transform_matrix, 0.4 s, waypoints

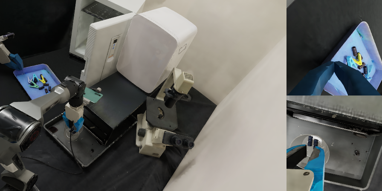R 294 -205 69, 15 4 -99, 24 -97 0, 18. L 329 276 47, 46 -37 -81, 53 -61 59, 0. Camera -109 -565 900, 71 23 -67, 57 -75 35
right matrix: 0.960 0.237 0.152 0.294 0.234 -0.972 0.037 -0.205 0.157 0.000 -0.988 0.069; gripper: 0.018
left matrix: 0.714 0.529 0.459 0.329 0.695 -0.614 -0.372 0.276 0.085 0.585 -0.807 0.047; gripper: 0.000

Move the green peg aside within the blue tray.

right matrix: 0.836 0.482 0.264 0.291 0.473 -0.875 0.100 -0.152 0.279 0.041 -0.959 0.119; gripper: 0.017
left matrix: 0.712 0.535 0.455 0.327 0.696 -0.622 -0.358 0.278 0.092 0.571 -0.816 0.044
